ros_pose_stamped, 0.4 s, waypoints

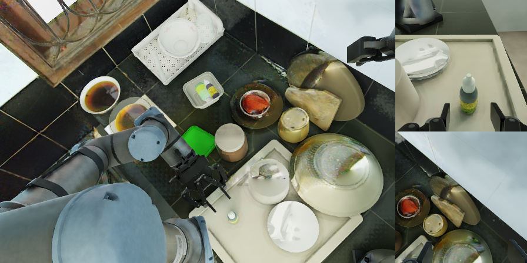R 362 -226 419, 42 0 -91, 0 -100 0, 88. L 164 106 74, -57 -57 -59, -71 71 0, 51. Camera 11 -17 887, 41 22 -89, 8 -97 -21
right_pose: {position: {x: 0.3622, y: -0.2263, z: 0.4192}, orientation: {x: -0.976, y: 0.003, z: -0.217, w: 0.001}}
right_gripper: {position: 0.0876}
left_pose: {position: {x: 0.1643, y: 0.1060, z: 0.0738}, orientation: {x: 0.340, y: -0.824, z: 0.174, w: 0.419}}
left_gripper: {position: 0.0509}

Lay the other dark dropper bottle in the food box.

right_pose: {position: {x: 0.3621, y: -0.2263, z: 0.4190}, orientation: {x: -0.976, y: 0.003, z: -0.218, w: 0.001}}
left_pose: {position: {x: 0.1375, y: 0.0804, z: 0.0490}, orientation: {x: 0.339, y: -0.825, z: 0.174, w: 0.418}}
left_gripper: {position: 0.0508}
